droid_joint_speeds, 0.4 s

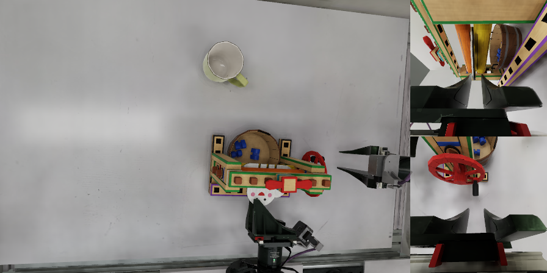R joints -9 115 90 -74 -49 -102, 366 -258 97, 1 76 -65, 100 -2 0, 38. L joints -77 124 52 70 -75 87, 262 -27 111, 100 -2 -3, -2 1 -100, 22. Camera 449 208 702, -5 -17 -98, 4 -99 16

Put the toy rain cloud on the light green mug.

[0.00, 0.00, 0.00, 0.00, 0.00, 0.00, 0.56, 0.00, 0.00, 0.00, 0.01, 0.00, 0.00, 0.73]
